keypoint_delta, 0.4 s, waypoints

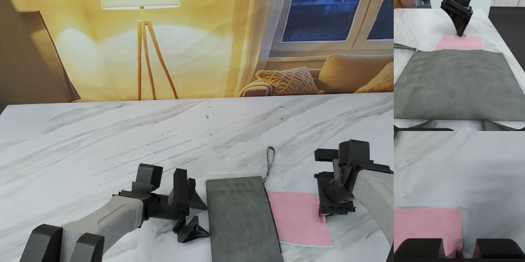R 323 682 369, 1 92 40, 100 2 -7, 8. L 7 686 354, 93 37 6, 7 0 -100, 74. Camera 696, -1 70 71, 100 2 0

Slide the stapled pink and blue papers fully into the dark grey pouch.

R488495492508499500493500500 L501514495500500492500504501
